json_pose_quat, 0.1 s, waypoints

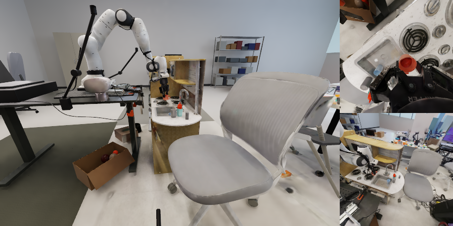R 584 -22 170, 9 -2 -100, 53 85 3, 57. Camera 503 -1257 468, 9 93 -35, 100 -10 0
{"arm": {"position": [0.584, -0.022, 0.170], "rotation": [0.047, 0.278, 0.959, 0.001], "gripper": 0.057}}

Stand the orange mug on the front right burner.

{"arm": {"position": [0.568, 0.048, 0.152], "rotation": [0.034, 0.217, 0.976, -0.007], "gripper": 0.017}}
